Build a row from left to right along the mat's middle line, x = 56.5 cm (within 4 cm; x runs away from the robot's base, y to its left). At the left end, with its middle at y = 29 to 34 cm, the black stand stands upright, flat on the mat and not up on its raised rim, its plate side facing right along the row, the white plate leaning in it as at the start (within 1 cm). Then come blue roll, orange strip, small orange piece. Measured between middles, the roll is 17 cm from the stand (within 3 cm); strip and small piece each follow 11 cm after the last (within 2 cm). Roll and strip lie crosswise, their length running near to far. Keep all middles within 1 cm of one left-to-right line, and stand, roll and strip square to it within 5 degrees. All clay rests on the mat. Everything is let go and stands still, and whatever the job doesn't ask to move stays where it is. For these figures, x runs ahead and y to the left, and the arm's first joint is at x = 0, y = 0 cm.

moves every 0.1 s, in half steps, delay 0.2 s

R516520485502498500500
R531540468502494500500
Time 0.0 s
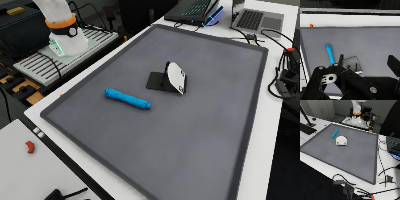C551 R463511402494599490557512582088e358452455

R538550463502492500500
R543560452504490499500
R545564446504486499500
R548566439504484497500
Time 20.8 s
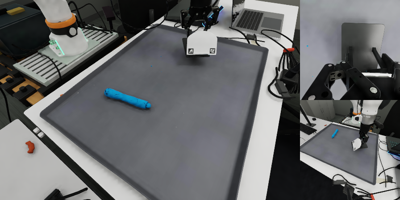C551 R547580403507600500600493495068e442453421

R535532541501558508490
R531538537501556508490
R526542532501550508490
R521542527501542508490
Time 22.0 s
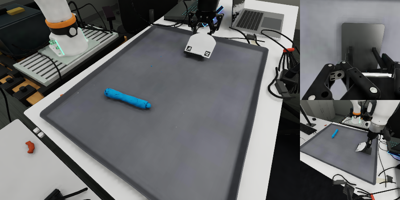C551 R557589414506600496585493448068e452461427

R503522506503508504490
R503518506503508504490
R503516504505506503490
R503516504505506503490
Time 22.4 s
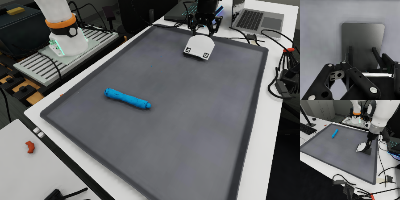C551 R557590415505600496584494447068e453462428

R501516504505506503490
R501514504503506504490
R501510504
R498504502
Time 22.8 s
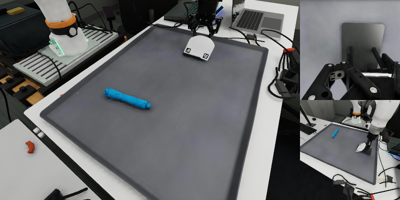C551 R557592415505600497584494446068e453463428

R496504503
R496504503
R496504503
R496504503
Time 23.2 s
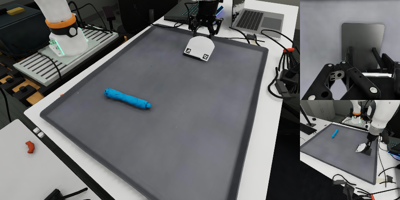C551 R558592415504600497583495444068e454464428

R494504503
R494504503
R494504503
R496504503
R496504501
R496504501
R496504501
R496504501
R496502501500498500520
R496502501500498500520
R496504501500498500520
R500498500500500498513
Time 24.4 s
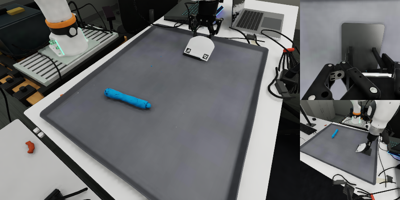C551 R557592415504600497583496444071e454464428

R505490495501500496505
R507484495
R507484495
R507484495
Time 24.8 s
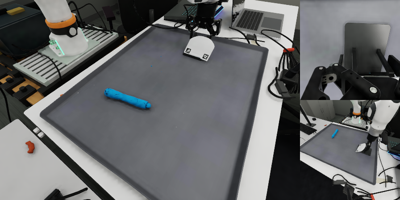C551 R556594416502600497583497444088e455465428

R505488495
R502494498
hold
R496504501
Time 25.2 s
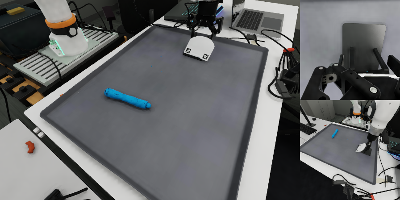C551 R557592415504600497583496444088e454464428

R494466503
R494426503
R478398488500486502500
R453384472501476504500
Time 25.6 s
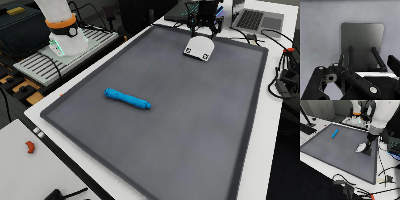C551 R558590415506600498583494444088e452462427

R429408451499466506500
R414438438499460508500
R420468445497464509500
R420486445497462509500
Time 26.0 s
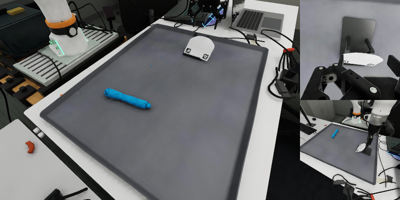C551 R555576411507600499588493454088e446456426

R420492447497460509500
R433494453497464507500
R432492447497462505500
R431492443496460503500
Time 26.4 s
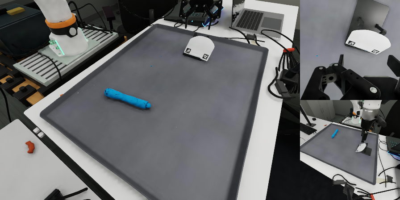C551 R545573402505600501596496471088e438451422

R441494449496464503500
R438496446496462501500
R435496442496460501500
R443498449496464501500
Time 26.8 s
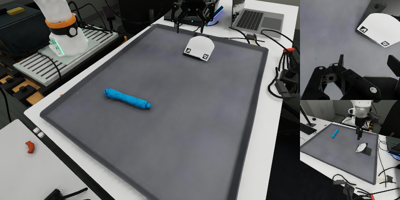C551 R535573393503600502599497489088e433448420

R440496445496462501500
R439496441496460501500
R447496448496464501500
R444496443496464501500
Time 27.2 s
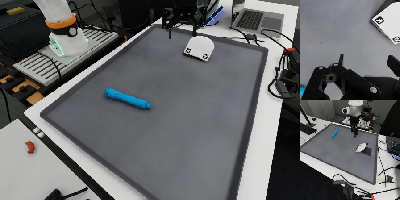C551 R525573384503600502599497510088e428446418

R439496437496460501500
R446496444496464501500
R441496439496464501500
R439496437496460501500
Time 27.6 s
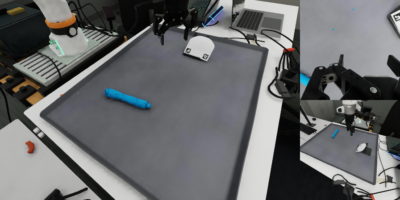C551 R518573377502600503596497526088e424444416

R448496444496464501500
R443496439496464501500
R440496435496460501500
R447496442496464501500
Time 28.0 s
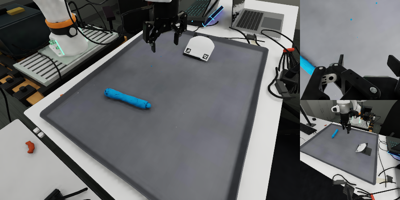C551 R508574367502600503589497546088e420443415

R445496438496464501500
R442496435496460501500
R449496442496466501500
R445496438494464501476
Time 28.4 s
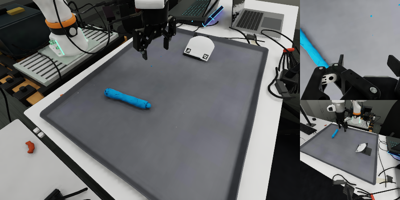C551 R501574360501600503580497560088e418443414

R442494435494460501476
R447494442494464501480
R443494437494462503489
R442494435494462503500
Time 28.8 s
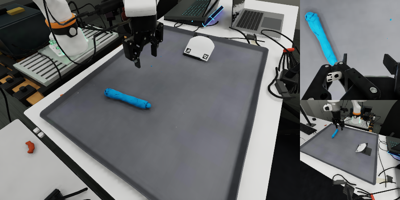C551 R493575352501600503568497573071e416442412

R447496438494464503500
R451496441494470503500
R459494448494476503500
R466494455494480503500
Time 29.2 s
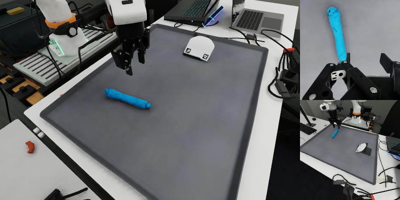C551 R484575344501600503554497584064e414442411

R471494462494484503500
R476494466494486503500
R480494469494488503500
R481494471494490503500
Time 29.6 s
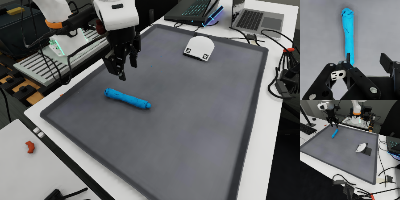C551 R480575339500600502547498588064e413442410

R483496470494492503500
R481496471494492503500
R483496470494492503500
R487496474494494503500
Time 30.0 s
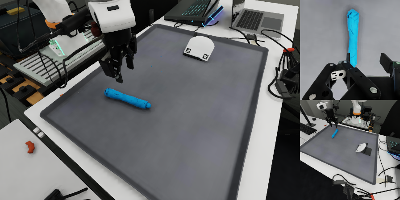C551 R477575337500600502543498590064e413442410

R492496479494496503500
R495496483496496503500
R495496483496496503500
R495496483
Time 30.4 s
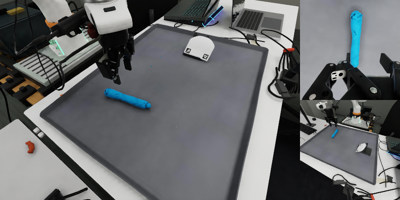C551 R476575335500600502541498591064e412442409

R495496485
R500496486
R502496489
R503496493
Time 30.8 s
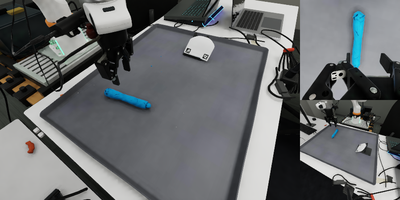C551 R475575334500600501540499592064e412442409

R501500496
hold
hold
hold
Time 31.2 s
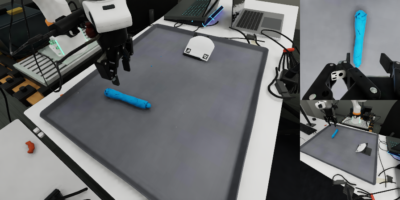C551 R475574333500600500540500592064e413442409

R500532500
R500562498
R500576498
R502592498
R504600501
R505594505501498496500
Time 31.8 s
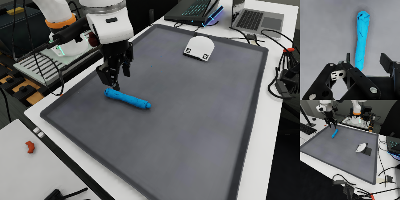C551 R474582332498600500540501592064e417444406

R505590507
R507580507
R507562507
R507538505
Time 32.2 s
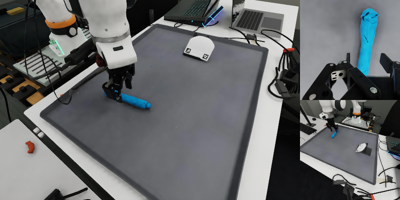C551 R474594332497600500539501592064e424448401

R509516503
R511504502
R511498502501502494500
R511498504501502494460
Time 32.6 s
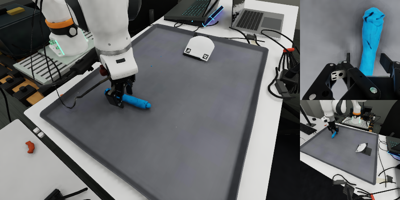C551 R474601332497600500538501592064e428451398

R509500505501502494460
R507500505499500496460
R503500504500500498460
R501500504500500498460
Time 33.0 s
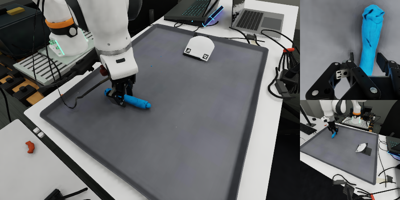C551 R475600332499600500539500592047e428451398

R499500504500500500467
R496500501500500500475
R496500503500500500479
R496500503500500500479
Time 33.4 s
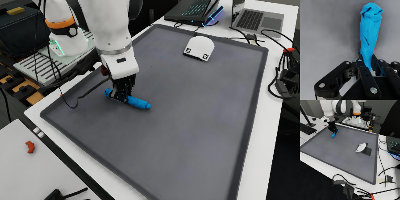C551 R476600333499600500539500592020e428451398

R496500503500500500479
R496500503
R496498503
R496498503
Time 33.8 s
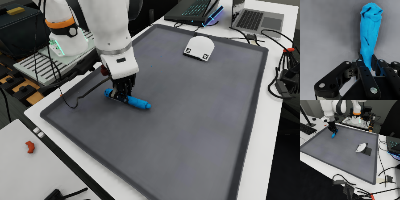C551 R476601333500600500539500592020e428451398

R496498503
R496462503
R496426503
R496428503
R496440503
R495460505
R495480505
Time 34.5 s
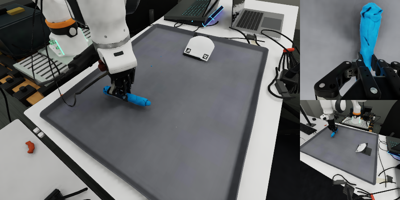C551 R476595332501600500539500592020e425449400

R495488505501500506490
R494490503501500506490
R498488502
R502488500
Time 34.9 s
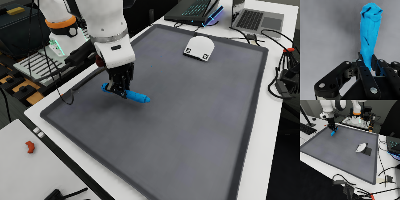C551 R475593333501600500538500593021e423447402

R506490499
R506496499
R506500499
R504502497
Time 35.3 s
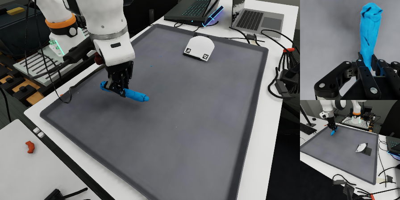C551 R475591333500600500539500592021e422447402

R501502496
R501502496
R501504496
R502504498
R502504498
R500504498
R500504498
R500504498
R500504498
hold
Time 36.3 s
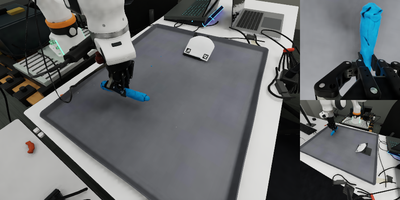C551 R475591333499600500539500592021e422447403

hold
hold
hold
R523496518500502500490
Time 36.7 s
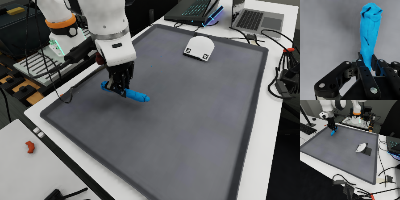C551 R475592333499600500539500592021e422447402

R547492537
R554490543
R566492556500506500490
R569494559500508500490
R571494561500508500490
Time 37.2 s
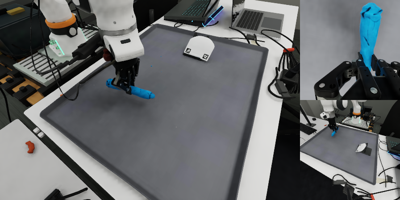C551 R482591337499600500540500592021e424447404

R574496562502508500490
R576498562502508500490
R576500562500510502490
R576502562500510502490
